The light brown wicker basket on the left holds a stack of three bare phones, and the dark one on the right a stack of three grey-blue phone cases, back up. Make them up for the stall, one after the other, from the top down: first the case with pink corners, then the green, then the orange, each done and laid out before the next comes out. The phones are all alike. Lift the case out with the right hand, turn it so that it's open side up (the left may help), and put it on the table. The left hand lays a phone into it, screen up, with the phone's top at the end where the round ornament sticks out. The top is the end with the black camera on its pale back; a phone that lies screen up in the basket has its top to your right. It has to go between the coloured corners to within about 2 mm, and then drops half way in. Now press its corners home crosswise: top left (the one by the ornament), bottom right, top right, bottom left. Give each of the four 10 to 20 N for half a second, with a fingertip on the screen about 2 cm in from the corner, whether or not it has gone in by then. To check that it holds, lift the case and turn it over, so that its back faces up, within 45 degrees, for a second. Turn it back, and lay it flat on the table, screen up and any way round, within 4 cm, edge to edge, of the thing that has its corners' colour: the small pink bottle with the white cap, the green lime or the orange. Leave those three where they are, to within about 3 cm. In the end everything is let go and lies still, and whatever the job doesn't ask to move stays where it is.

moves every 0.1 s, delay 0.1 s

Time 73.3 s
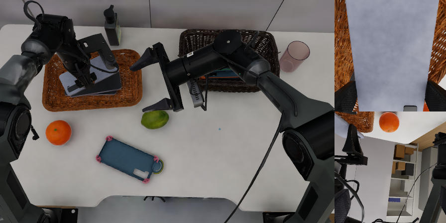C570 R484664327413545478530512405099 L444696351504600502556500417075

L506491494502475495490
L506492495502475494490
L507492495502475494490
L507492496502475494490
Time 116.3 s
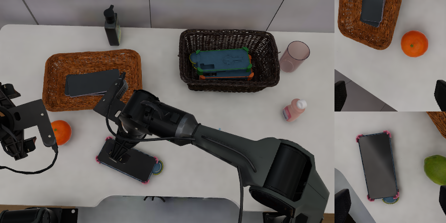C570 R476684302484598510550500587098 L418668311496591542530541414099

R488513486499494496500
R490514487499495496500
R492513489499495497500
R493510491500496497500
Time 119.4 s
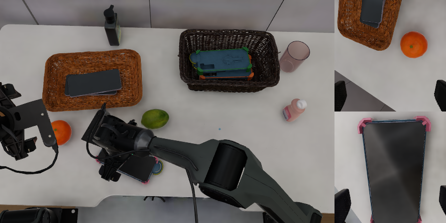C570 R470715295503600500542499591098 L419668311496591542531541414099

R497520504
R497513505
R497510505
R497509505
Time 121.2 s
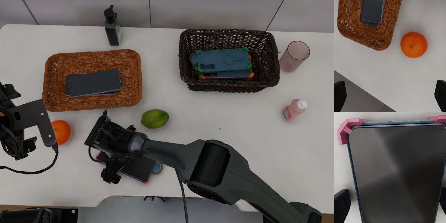C570 R469726296504600499542499591098 L419668311496591542531541414099

R500500501500501500460
R500500501500500500460
R500501500500500500460
R500501500500500500460
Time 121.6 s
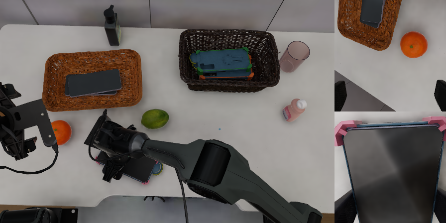C570 R469725296504600499542499591079 L419668311496591542531541414099

R500500500500500500460
R500495500
R499489500501500501490
R499474501502500503490
R498460503502500505490
R496447509504500509490
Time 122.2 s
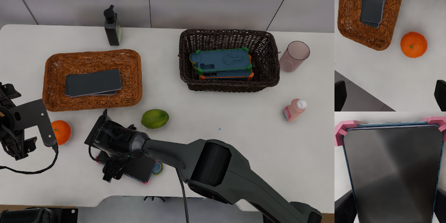C570 R469723296502600500542499591079 L419668311496591542531541414099

R493440514506500513490
R492444521508499516490
R490449526510499519490
R488451531512498522490
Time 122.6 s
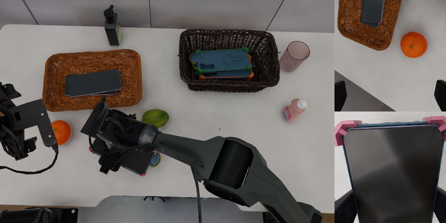C570 R467707302488599507543499590079 L419668311496591542531541414099

R487451533514498523490
R489448534515498523490
R490445535516499523490
R493441534517499523490
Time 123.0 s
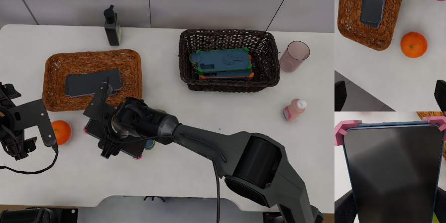C570 R465695313467592520543496590079 L419668311496591542531541414099

R495439532518498523490
R498436531519499522490
R500434530520499522490
R503431528520500522490
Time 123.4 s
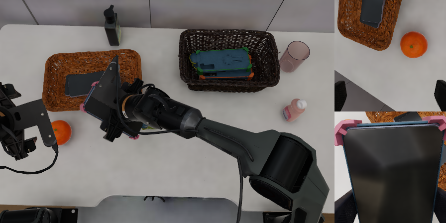C570 R466681323449579535545489589079 L419668311496591542531541414099

R506429527522500521490
R510427524522500521490
R513425522523501521490
R516424519524501520490
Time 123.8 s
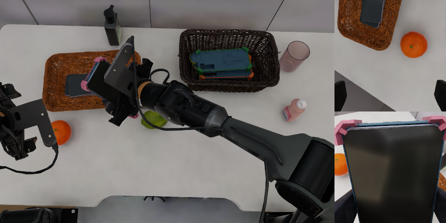C570 R470664331437560550548480585079 L419668311496591542531541414099

R518423517524502520490
R522423514524502520490
R524422510524502520490
R527422506525503519490
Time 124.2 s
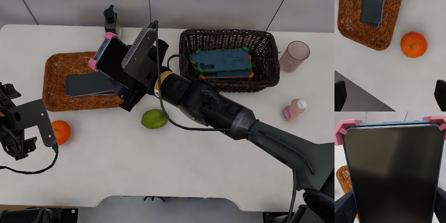C570 R476647336431537562554469578079 L419668311496591542531541414099

R530422504526504519490
R534422501526505519490
R537423498525505519490
R540424493526505518490
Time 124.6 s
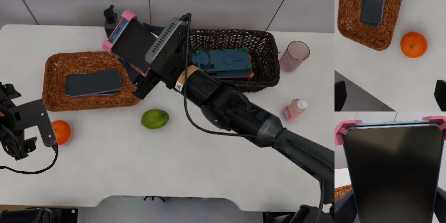C570 R486629338430511571563462568079 L419668311496591542531541414099

R542425490527505517490
R543428485527506516490
R545429481527506515490
R547432477527507515490
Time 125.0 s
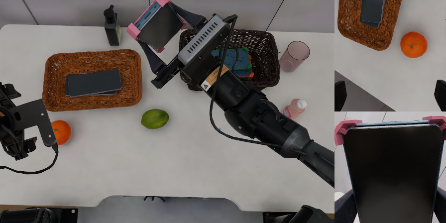C570 R498613336435484574572456553079 L419668311496591542531541414099

R548434474527507515490
R549438470527507515490
R551441467527508514490
R547448465525507513490
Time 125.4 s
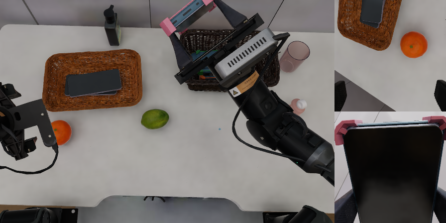C570 R512598330445459572581454536079 L419668311496591542531541414099

R543454465524507511490
R537460468521506510490
R535464467520506509490
R535467466519506509490
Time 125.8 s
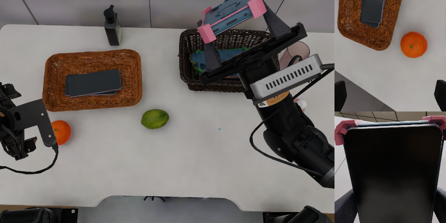C570 R523588322454441566587455521079 L419668311496591542531541414099

R533469466518506509490
R526475473514504507490
R522478475513504506490
R521481478511503506490
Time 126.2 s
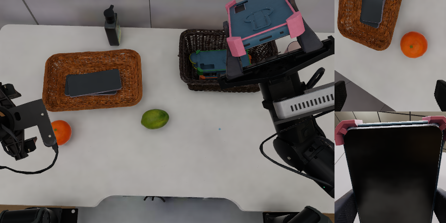C570 R531582315461430560590458510079 L419668311496591542531541414099

R519483478511503505490
R518483479510503505490
R515485481509502504490
R513486483508502504490
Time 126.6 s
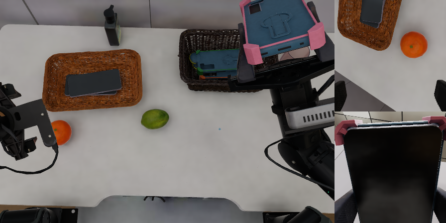C570 R535579312465425556592460505079 L419668311496591542531541414099

R512487484507502504490
R512488484507502503490
R513488483507501503490
R512489484507501503490
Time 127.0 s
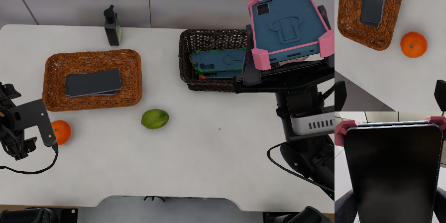C570 R537578310467423554592461501079 L419668311496591542531541414099

R509490486506500503490
R506491488505500503490
R505491489505500502490
R505491490504500502490
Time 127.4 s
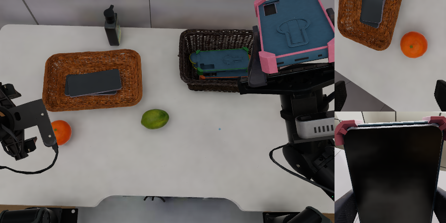C570 R538578309468421553593462500079 L419668311496591542531541414099

R505492490504499502490
R504493492503499502490
R502495494
R501497497
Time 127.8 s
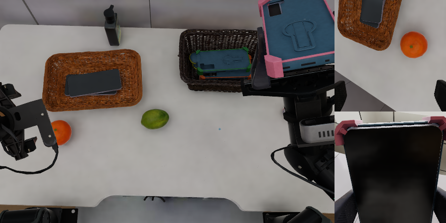C570 R539576307469419550593463499079 L419668311496591542531541414099

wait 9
R499502505499501499490
R497505508497502497490
R494512519493504493490
R491519529490506490490
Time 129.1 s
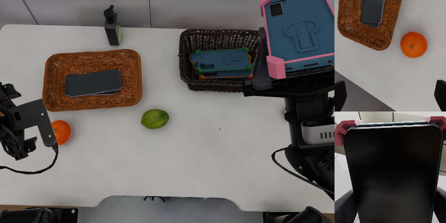C570 R539576308468421552593462499079 L419668311496591542531541414099

R490526536487508488490
R488531540485509486490
R489528535487508487490
R492530535487507487490
